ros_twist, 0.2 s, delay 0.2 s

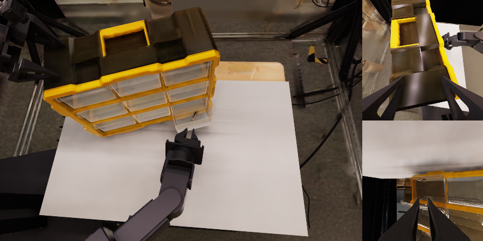R 657 112 87, 32 80 -50, -93 36 -1, 17. L 397 255 331, 67 -7 -74, -10 -99 1, 80. Camera 640 -81 703, 0 36 -93, 98 -17 -7

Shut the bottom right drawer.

right_twist: {linear: {x: -0.002, y: 0.073, z: 0.002}, angular: {x: 0.00, y: 0.00, z: 0.00}}
right_gripper: {position: 0.018}
left_twist: {linear: {x: 0.000, y: 0.000, z: 0.000}, angular: {x: -0.01, y: 0.00, z: 0.01}}
left_gripper: {position: 0.080}
